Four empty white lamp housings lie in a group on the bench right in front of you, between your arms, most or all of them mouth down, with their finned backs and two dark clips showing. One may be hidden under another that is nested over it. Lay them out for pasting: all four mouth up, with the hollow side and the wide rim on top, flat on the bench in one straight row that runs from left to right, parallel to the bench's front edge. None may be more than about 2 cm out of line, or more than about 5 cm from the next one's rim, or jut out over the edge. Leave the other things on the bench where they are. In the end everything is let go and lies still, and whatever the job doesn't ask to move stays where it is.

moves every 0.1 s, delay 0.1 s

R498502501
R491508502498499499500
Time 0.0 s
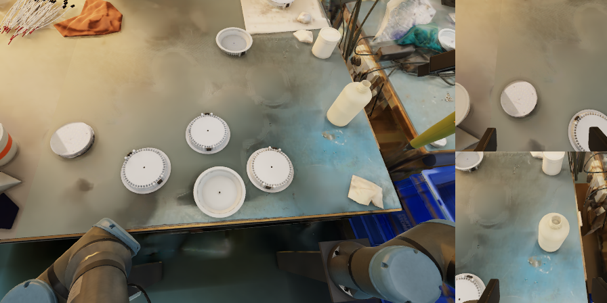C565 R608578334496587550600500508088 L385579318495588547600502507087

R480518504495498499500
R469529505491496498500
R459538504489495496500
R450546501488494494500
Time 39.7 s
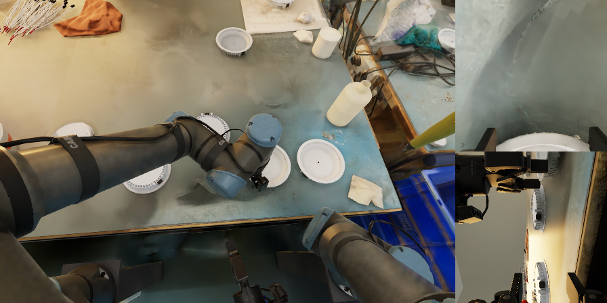C565 R505666258466509594503600491046 L523677310500600500450500586087

L495490496
L497487498
L499485500
L499484500
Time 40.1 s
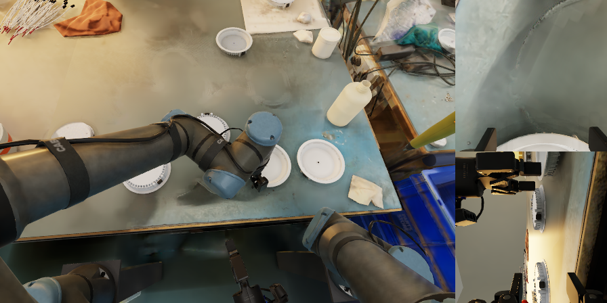C565 R505666258466509594503600491046 L521673309499600500450500586087

L500489501
L500495500
hold
hold
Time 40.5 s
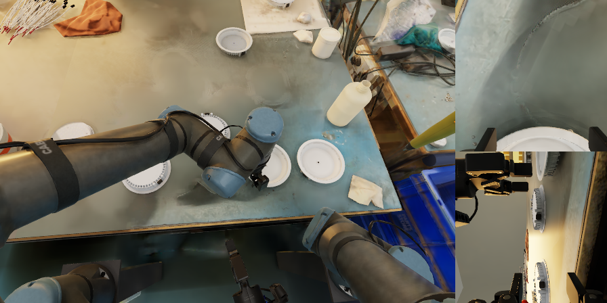C565 R505666258466509594503600491046 L521670309500600500450500586087

hold
L496499504500497500500
L482498514500490500500
L462496527500480500500
L441495537500469500500
L423494543500461500500
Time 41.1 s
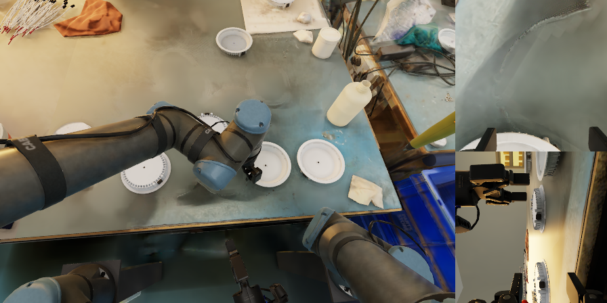C565 R505666258466509594503600491046 L512669315500600500436500577087

L408494544500454500500
L397494540500449500500
L390495532500445500500
L387496522500443500500
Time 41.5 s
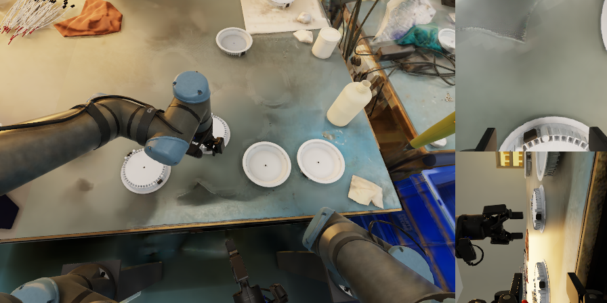C565 R505666258466509594503600491046 L479667331500600500404500528087

L389497512500444500500
L395498502500446500500
L406499494500450500500
L419499489500455501500
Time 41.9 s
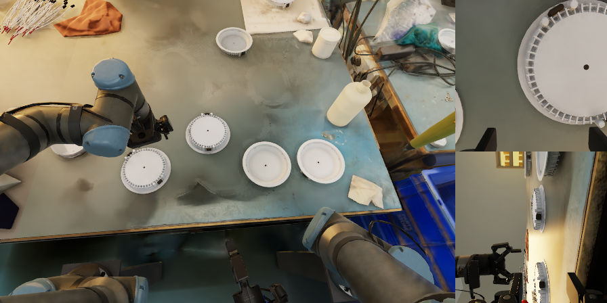C565 R505666258466509594503600491046 L439666335500600499409500458087

L435500487501463501500
L452501488501472500500
L471501491500483500500
L487500496500492500500
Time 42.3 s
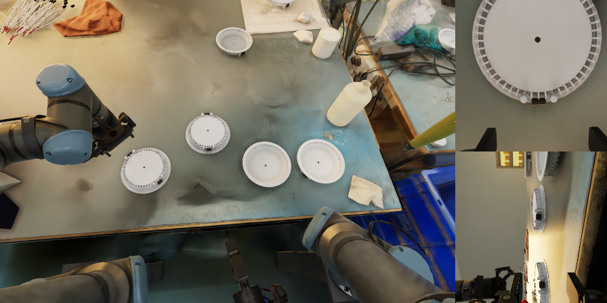C565 R505666258466509594503600491046 L416666331500600500436500423087

L497500499
hold
hold
hold
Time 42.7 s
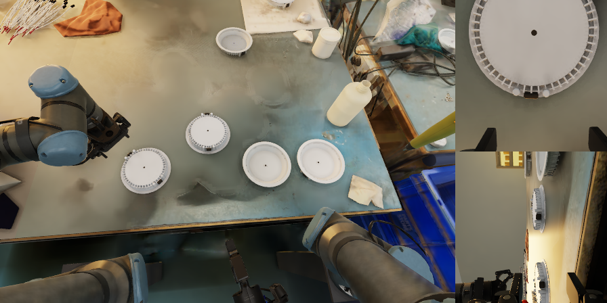C565 R505666258466509594503600491046 L414666330500600500439500420087

R496504499499500500522 L503505500
R492508497499500500522 L505509499500501500500
R489510496500500500521 L508513499
R488510495501500500509 L508513499499502500500
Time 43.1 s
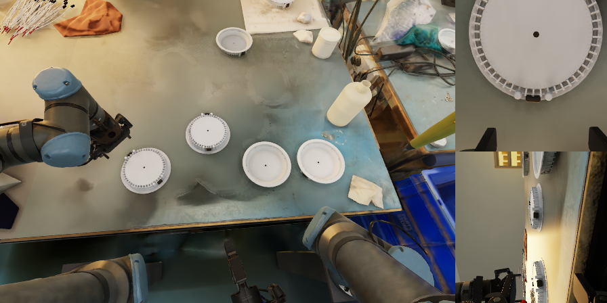C565 R504668257467510594503599490064 L415668330500600501439500421087

R489510496 L508513499
R489510496 L507513498500502500500
R489510496 L507513498
R488510495 L505513499
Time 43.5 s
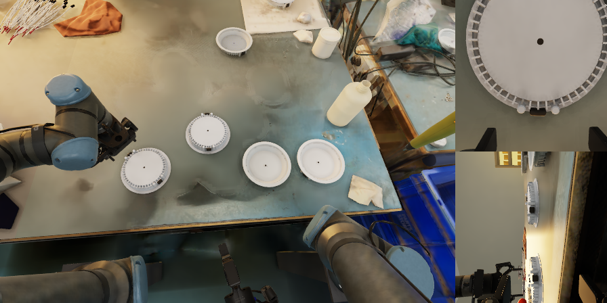C565 R500672256467510594503600491068 L418673330500600500438500422087

R488510495 L503513500
R489510496 L501512500
R489510496 L504511497
R489510496 L508510494
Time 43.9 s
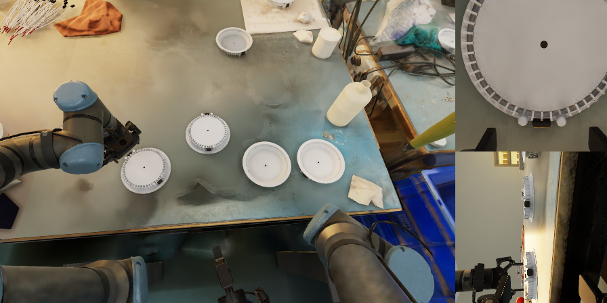C565 R496675254467510594503600491068 L419677330500600501437500422087

R491510501 L512507491
R493509506 L513503490
R495509509 L512500489
R495505511 L512499490
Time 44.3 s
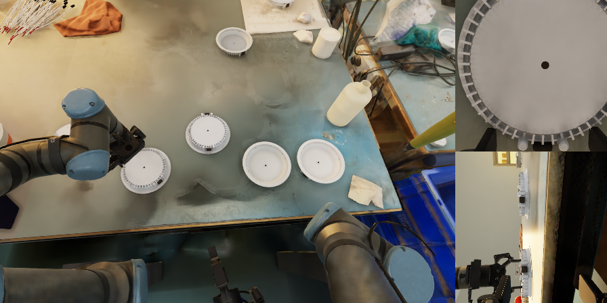C565 R493679255467510594503600491068 L423679327500600500437500422087

R495502513 L513500489
R494500515499500500500 L513500490
R494500515 L513500489
R494499515 L513500490
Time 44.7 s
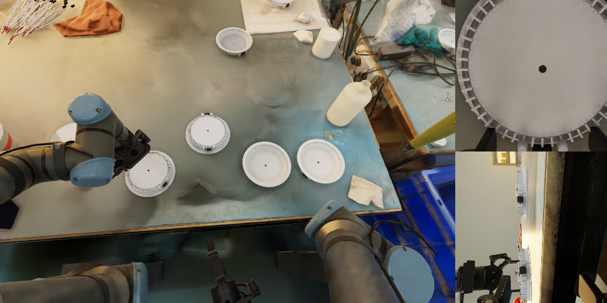C565 R491680260467510594503599490068 L427679323500600501437500422087

R495499514 L513500489
R496499511 L513500489
R496500509 L513500488
R497499508 L513500489
